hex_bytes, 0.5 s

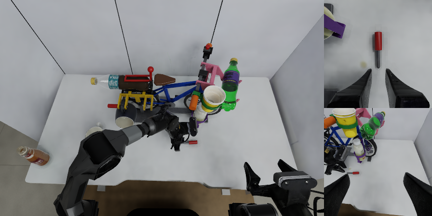R 292 556 116, -7 46 88, 100 1 7, 96. L 71 793 285, 28 96 0, 1 0 -100, 23. Camera 850, -1 87 49, 100 1 0

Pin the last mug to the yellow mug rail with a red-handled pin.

80080080080080080008E7F17E9902800800800C36
